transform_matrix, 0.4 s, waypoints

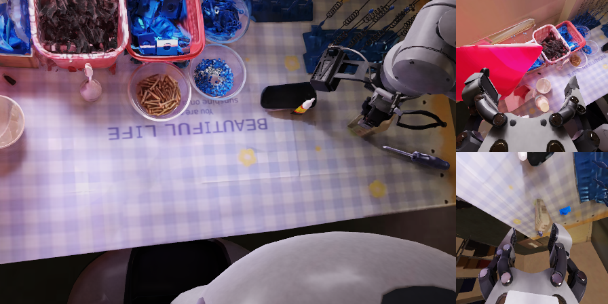R 346 -248 147, -6 -21 -98, 88 -48 5, 63. L 353 443 349, 76 -31 -57, -39 -92 -2, 121. Camera 141 202 846, 17 -25 -95, -3 -97 25
right matrix: 0.475 0.878 -0.060 0.346 0.854 -0.477 -0.208 -0.248 -0.211 0.047 -0.976 0.147; gripper: 0.063
left matrix: 0.516 -0.391 0.762 0.353 -0.233 -0.920 -0.314 0.443 0.824 -0.016 -0.567 0.349; gripper: 0.121

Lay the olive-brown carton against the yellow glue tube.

right matrix: 0.388 0.909 -0.152 0.359 0.837 -0.416 -0.355 -0.266 -0.386 0.011 -0.922 0.146
